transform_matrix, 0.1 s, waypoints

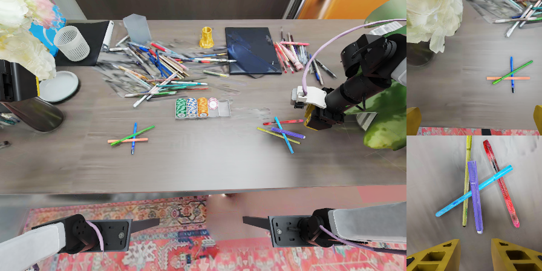R 303 -331 121, 6 14 -99, 95 -32 1, 25. L 269 359 307, 48 2 -88, 3 -100 -1, 94. Camera 56 -2 553, 42 -2 -91, -2 -100 1
right matrix: 0.311 0.949 0.059 0.303 0.938 -0.316 0.140 -0.331 0.151 0.012 -0.988 0.121; gripper: 0.025
left matrix: 0.878 0.032 0.478 0.269 0.025 -0.999 0.021 0.359 0.479 -0.007 -0.878 0.307; gripper: 0.094

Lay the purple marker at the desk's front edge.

right matrix: 0.220 0.975 0.035 0.307 0.965 -0.223 0.140 -0.340 0.144 0.003 -0.990 0.115
